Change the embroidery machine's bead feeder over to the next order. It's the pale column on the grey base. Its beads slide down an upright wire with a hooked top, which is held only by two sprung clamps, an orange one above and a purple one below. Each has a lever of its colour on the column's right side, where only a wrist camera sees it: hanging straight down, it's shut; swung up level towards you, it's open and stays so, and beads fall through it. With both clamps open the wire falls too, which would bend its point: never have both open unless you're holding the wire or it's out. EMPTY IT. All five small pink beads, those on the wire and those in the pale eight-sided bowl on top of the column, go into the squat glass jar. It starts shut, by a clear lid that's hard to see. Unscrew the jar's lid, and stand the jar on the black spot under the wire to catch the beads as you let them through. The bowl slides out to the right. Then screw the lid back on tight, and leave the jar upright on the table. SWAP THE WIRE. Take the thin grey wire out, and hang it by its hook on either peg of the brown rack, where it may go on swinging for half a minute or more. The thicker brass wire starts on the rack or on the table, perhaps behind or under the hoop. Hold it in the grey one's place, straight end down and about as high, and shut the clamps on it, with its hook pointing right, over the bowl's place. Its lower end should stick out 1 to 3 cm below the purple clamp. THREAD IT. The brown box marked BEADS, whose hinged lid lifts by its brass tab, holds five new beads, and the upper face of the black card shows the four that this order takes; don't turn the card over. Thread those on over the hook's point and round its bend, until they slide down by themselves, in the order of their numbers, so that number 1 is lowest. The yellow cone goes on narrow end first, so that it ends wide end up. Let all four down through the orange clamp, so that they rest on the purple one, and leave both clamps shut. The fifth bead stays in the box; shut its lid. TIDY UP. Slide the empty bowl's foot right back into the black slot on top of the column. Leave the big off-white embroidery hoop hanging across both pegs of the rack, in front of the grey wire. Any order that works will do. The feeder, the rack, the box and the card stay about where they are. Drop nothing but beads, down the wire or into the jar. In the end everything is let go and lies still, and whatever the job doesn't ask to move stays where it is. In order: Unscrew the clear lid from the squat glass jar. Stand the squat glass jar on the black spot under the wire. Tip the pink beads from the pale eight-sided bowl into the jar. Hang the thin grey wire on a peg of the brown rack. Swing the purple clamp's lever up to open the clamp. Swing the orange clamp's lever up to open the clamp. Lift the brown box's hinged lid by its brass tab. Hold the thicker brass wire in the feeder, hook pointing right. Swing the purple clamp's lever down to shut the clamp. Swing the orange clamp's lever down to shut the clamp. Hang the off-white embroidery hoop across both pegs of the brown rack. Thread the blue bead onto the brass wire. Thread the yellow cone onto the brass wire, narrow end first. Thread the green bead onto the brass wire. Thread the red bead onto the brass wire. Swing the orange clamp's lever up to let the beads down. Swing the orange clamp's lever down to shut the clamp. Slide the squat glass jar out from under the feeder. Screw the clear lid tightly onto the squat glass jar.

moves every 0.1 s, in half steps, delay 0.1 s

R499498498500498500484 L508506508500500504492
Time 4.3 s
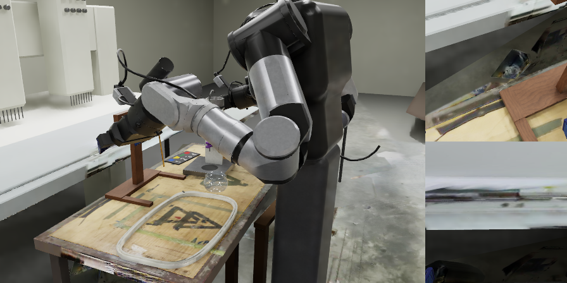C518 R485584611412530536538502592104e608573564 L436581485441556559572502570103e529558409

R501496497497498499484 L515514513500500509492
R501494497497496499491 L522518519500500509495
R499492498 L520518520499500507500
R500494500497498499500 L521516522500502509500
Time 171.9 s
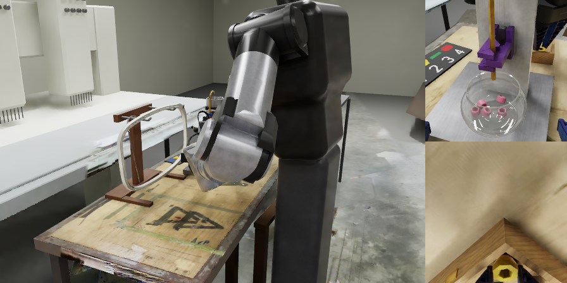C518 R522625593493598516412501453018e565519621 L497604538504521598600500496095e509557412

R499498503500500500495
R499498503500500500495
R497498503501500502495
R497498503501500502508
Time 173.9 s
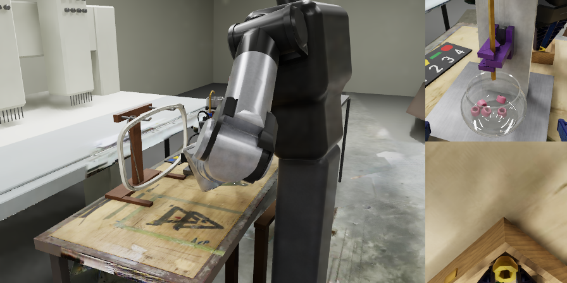C518 R522625594492598516412501453017e565518621 L497604538504521598600500496095e509557412

R499460498497502499500
R498444495
R486438489487508499500
R479440478475512498500
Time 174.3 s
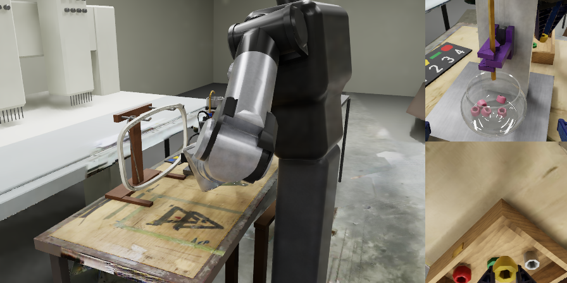C518 R522616592494599513411500455017e567513622 L497604538504521598600500496095e509557412

R468436482470516500500
R465436480470518500500
R462436484470520500500
R462438484467518499500
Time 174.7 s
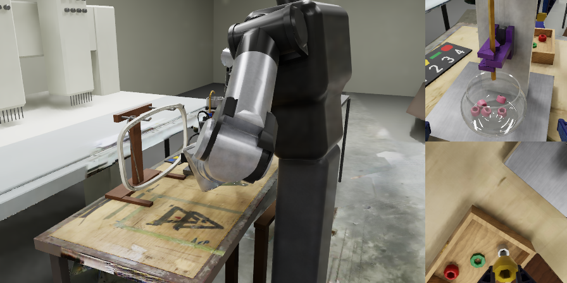C518 R517604587496600491406494466017e571505623 L497604538504521598600500496095e509557412

R461436491467516499500
R457436493467516499500
R458436495467516499500
R458436495467516499500
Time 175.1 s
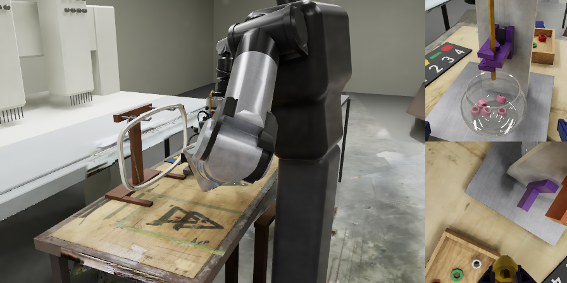C518 R510591583496594466403488480017e574501623 L497604538504521598600500496095e509557412

R458436499467516499500
R457438497465516500500
R459440496465514500500
R460440498465512500500
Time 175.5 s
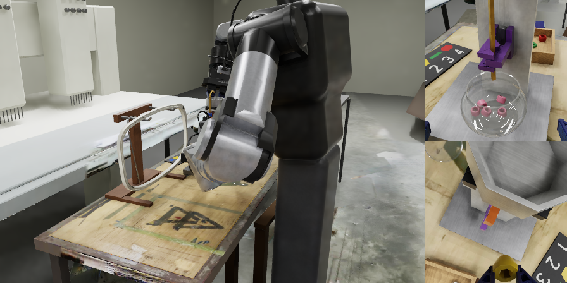C518 R502578582491583444401486494017e573502623 L497604538504521598600500496095e509557412

R463446497465512500500
R469452494464514498500
R481460491462512499500
R486464489463512501500
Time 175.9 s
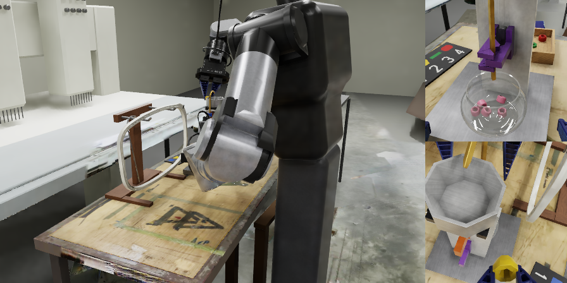C518 R495567580486565426401486507017e570506622 L497604538504521598600500496095e509557412

R494472487465512500500
R499476483463510501500
R507484482463510501500
R512490482463512501500
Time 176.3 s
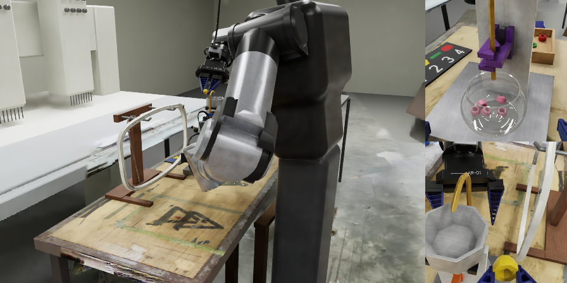C518 R494560577479543412402489518017e572511623 L497604538504521598600500496095e509557412

R519494478463512501500
R523498477463510501500e529524500
R525502478468508501500e526522499
R523508483476508500500
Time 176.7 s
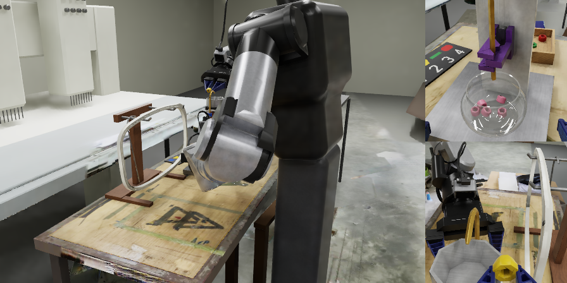C518 R497559572471519406404494528017e577517623 L497604538504521598600500496095e509557412

R518504487480506500500
R513500490485504500500
R513500490487502501500
R512500488487502501500
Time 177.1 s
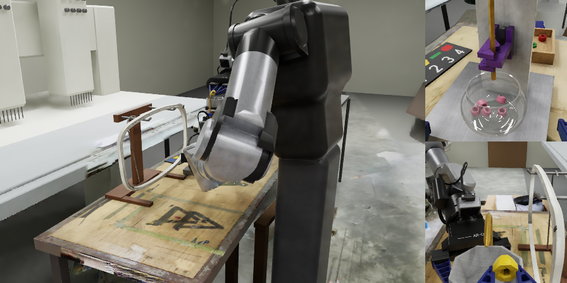C518 R500560570467507406406498533017e581521623 L497604538504521598600500496095e509557412

R512500488487502501500
R512500488489502500500
R508500492494500501500
R503498497
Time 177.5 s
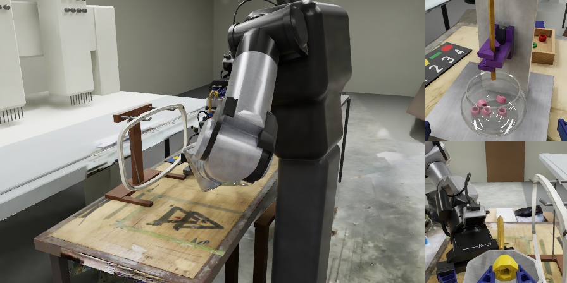C518 R503561568466500406406500534017e582524622 L497604538504521598600500496095e509557412

hold
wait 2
R498496495493500503500
R498496490487500506500
R496496486481500506500
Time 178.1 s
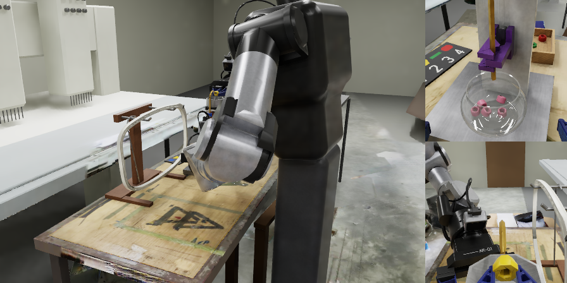C518 R503560568466496406406500534017e582525622 L497604538504521598600500496095e509557412

R494492485477500508500
R494494485483500505500
R494494487488502503500
R494490487495500502500
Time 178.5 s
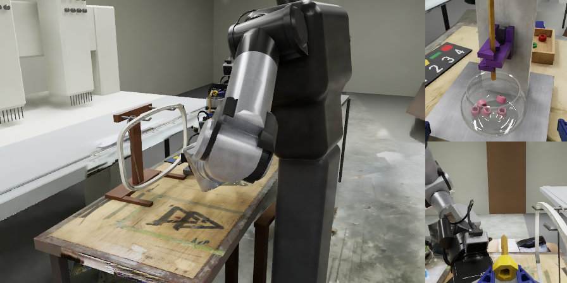C518 R502559565466483407406500534017e580531620 L497604538504521598600500496095e509557412

R493490484
R493488484504500498500
R495488483505500498500
R498492490517500495500
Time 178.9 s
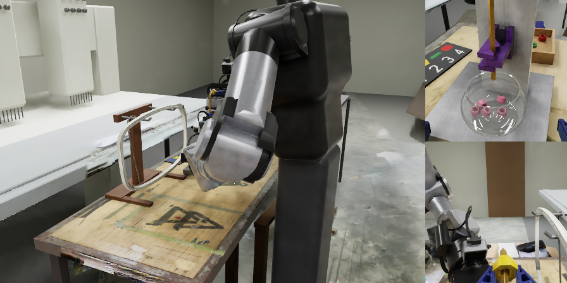C518 R500557562466483408406501534017e580530620 L497604538504521598600500496095e509557412

R497494493525500491500
R498496495529500491500
R499494492527498492500
R499496494526498490500
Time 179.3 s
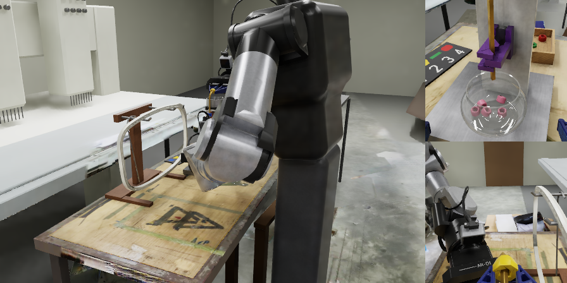C518 R499557560465501406406501535017e583521623 L497604538504521598600500496095e509557412

R499496494528498490500
R499496494528500490500
R499496494527500492500
R499496494527498492500
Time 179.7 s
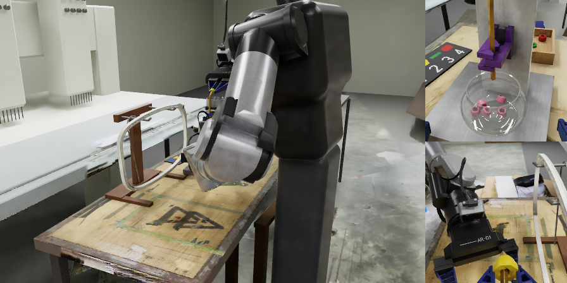C518 R499557559466523409406501535017e584511624 L497604538504521598600500496095e509557412

R499498492528498490500
R497498493528500490500
R499498494527500492500
R500498496527498492500
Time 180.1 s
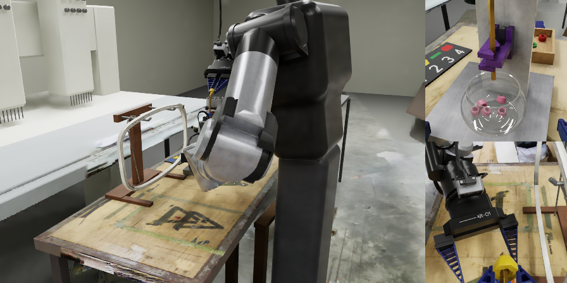C518 R499557558469543415406502535017e583503623 L497604538504521598600500496095e509557412

R499498494529498491500
R498498495529498491500
R498500495527498492500
R497500493526498490500
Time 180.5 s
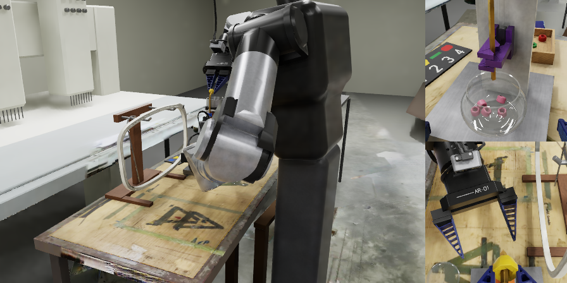C518 R499557558473562426406501535017e580496622 L497604538504521598600500496095e509557412

R499500492526498490500
R499500494521498493500
R500500496514498496500
R501498497506500499500
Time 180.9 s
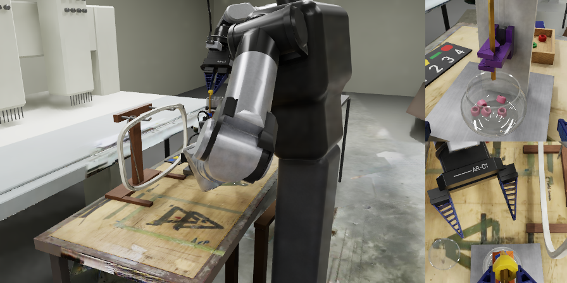C518 R498558557478575437406501535016e575492621 L497604538504521598600500496095e509557412

hold
hold
hold
hold
